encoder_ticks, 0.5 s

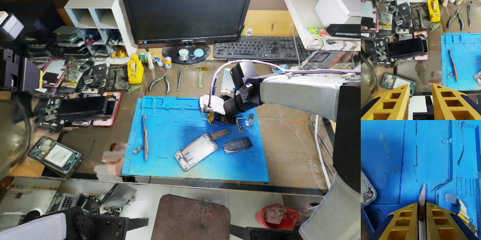R joints 17 116 72 -31 -31 -74, 365 -70 13, 6 56 -83, 99 6 11, 7. L joints 17 77 97 -83 9 16, 273 330 294, 46 -1 -89, -1 -100 1, 24. Camera 59 3 546, 48 6 -87, 7 -100 -3
2242,3366,2863,1695,1693,1202,7,2246,2929,3155,1101,2145,2225,24

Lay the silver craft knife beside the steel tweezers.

2296,3245,2894,1682,1739,1449,3,2246,2929,3155,1101,2145,2225,25
